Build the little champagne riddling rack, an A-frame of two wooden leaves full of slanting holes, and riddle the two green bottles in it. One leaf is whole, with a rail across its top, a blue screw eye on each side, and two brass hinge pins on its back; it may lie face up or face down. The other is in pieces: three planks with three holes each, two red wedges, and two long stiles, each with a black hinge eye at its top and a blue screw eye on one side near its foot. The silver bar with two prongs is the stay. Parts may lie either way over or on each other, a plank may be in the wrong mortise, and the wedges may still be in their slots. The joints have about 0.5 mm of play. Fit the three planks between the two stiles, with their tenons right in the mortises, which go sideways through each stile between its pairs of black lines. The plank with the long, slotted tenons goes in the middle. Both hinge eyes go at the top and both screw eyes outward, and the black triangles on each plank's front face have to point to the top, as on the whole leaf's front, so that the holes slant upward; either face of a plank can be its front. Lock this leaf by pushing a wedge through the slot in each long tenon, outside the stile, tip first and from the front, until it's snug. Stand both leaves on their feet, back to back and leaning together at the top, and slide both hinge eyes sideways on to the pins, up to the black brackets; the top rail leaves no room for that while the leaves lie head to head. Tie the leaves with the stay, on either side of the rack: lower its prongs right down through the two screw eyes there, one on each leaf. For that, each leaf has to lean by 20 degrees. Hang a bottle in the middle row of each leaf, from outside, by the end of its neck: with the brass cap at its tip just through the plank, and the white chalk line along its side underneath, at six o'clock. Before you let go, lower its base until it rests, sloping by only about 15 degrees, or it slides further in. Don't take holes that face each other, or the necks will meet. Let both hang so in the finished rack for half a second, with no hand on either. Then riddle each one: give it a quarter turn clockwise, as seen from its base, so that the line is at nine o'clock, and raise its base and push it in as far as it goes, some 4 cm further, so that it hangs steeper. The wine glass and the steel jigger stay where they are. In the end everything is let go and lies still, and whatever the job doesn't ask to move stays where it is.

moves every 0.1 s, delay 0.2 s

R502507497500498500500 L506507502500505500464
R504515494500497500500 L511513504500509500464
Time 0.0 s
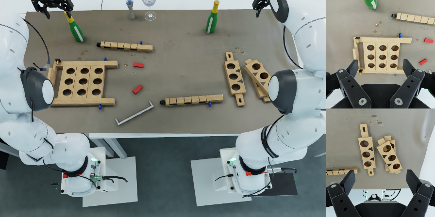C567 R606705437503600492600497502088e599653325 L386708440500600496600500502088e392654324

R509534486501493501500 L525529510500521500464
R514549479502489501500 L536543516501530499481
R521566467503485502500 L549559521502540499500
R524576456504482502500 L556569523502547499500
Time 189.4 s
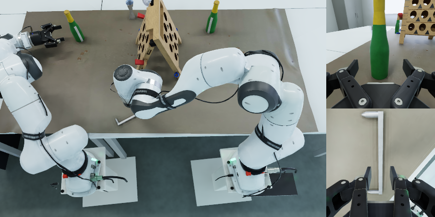C567 R461777360499600500550501413036e569663338 L361773477594509533533500406087e351705369

L498498503
L499497502
hold
hold
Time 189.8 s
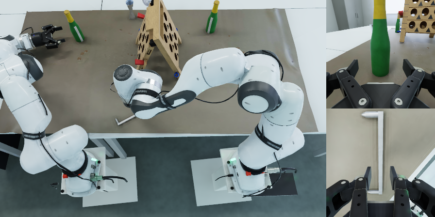C567 R461777360499600500550501413036e569663338 L360774478594509533533502406087e351707369

hold
L502500499
L502500499
L502500499
L502500499
L501499499
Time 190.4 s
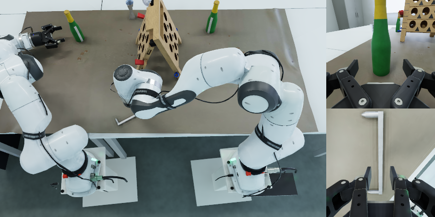C567 R461777360499600500550501413036e569663338 L360774478594509533533502406087e351707369

L500499498
L500499498
L500499498
L500498499
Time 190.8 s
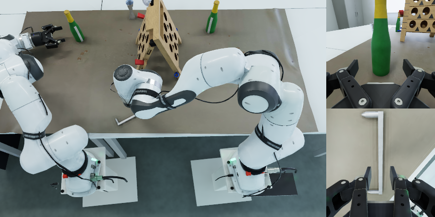C567 R461777360499600500550501413036e569663338 L360774478594510533533501406087e351707369

hold
hold
hold
R500503500
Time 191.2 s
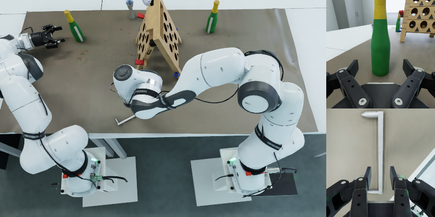C567 R461777360499600500550501413036e569663338 L360774478594510533533501406087e352706369

R500505500
R500511500
R499517500
R498523499
R497528499
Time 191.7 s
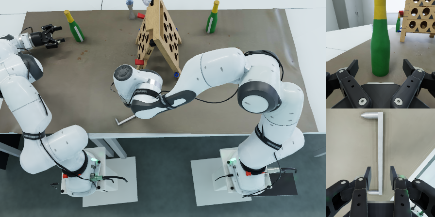C567 R462778360500600500550500413036e569664338 L360774478594510533534501406087e352706369

R496529500
R495529501
R495526502
R495523502503498500500
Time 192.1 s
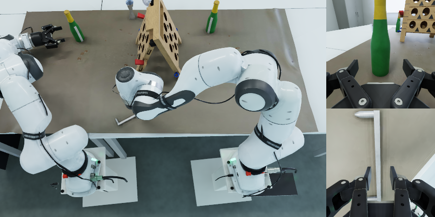C567 R462784360500600498549498413036e568665340 L360774478594510533534501406087e352706369

R495519503503498500500
R495515503503498500500
R495511503503498500500
R495509503503499500500
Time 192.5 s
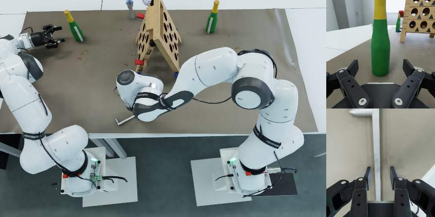C567 R462789359500600498549498413036e566667342 L360774478594510533534501406087e352706369

R494507504503499501500
R494507504503498501500
R495507504503498501500
R495507504503498500500
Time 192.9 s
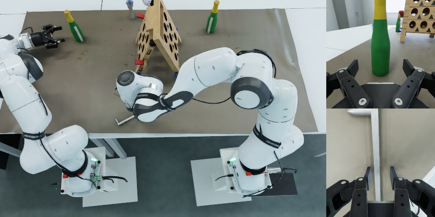C567 R462789359500600498548498412036e566667342 L360774478594510533534501406087e352706369

R496507502
R496505501
R496502501
R497499502
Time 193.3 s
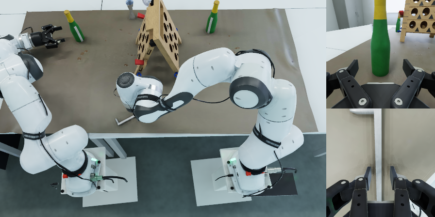C567 R462791360500600500550500413036e565668343 L360774478594510533534501406087e352706369

R498498502
R499498501
hold
hold
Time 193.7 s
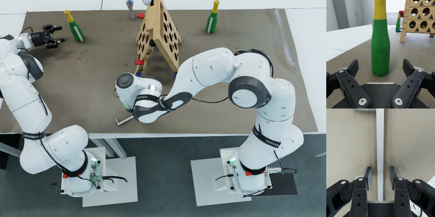C567 R461791360499600500550501413036e565668343 L360774478594510533534501406087e352706369

hold
hold
hold
R502500500
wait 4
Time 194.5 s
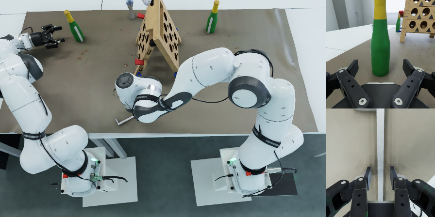C567 R461791360500600500550500413036e565668343 L360774478594510533534501406087e352706369

hold
R500499500500500500464
R500499500500500500464
R500499500500500500464
R500500500500500500480
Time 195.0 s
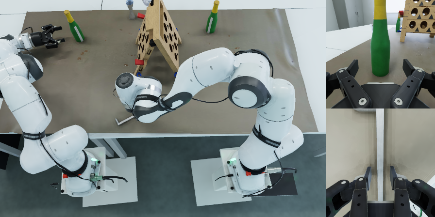C567 R461791360500600500550500413020e565668343 L360774478594510533534501406087e352706369

R500500500500500500490
R500500500500500500490
R500500500500500500490
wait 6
R500496500
R500491500
R500481500
R501472500501498500490
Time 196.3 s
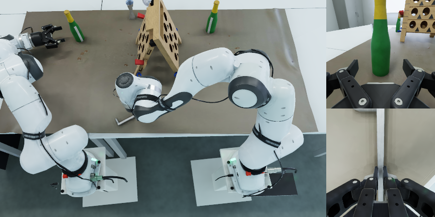C567 R461791360500600500550500413010e565668343 L360774478594510533534501406087e352706369

R505464503504491499490
R510458506508483498490
R518460514515470495490
R524464522522460492490
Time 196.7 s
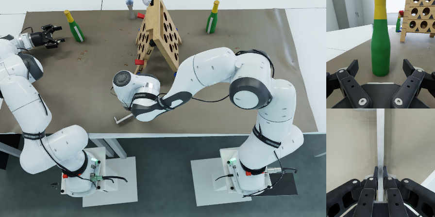C567 R460784362501600504555503417010e566666341 L360774478594510533534501406087e351706369

R529471529527451487490
R533476530530446484490
R534479530531444478490
R535479530531444474490
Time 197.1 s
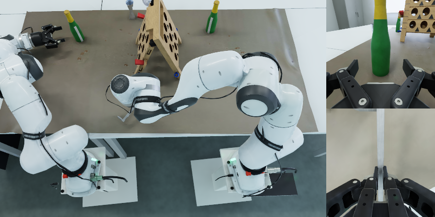C567 R464775371503596529586512451010e569662334 L360774478594510533534501406087e351706369

R534478530531447468490
R535477530532449464490
R534477531532453459490
R534477531531456455490
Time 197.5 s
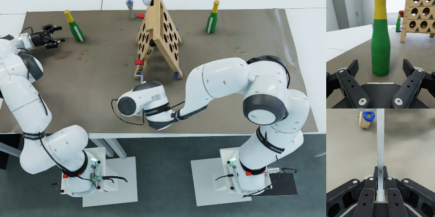C567 R471770381503579561599491507010e571659328 L360774478594510533534501406087e351706369

R534477530531462451490
R533477530531466448490
R532477529530471445490
R530480529529474443490
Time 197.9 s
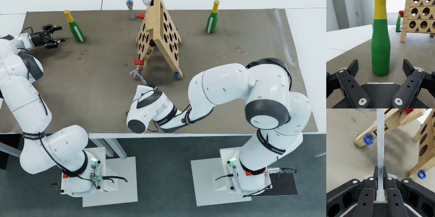C567 R479764392503552585573441533010e571658325 L360774478594510533534501406087e351706369

R526486528526480447490
R523493527523485452490
R518501525516490464490
R513506524511493473490
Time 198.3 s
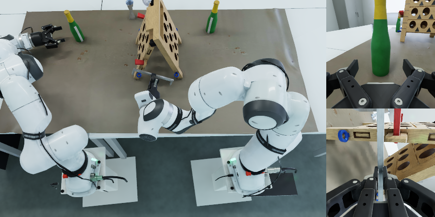C567 R486756402502521598524405520010e569659327 L360774478594510533534501406087e351706369

R509509520506496483490
R507510517503498489490
R505511510501499493490
R503511507500499494490
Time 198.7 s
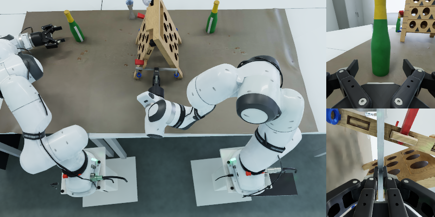C567 R488758409500511599505401511010e567661331 L360774478594510533534501406087e351706369

R502511504500499495490
R502511502499500496490
R502510501499500496490
R502508501499500496490
